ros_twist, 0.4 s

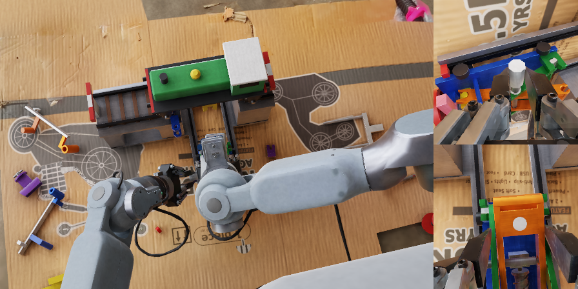R 386 2 75, 44 -7 -90, -7 -100 5, 53. L 359 66 63, 24 -50 -83, 95 -4 30, 15. Camera 110 65 1206, 26 -6 -96, -22 -98 0

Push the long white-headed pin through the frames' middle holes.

right_twist: {linear: {x: 0.000, y: 0.000, z: 0.000}, angular: {x: 0.00, y: 0.00, z: 0.00}}
right_gripper: {position: 0.053}
left_twist: {linear: {x: 0.005, y: 0.005, z: -0.002}, angular: {x: 0.02, y: 0.00, z: 0.02}}
left_gripper: {position: 0.000}
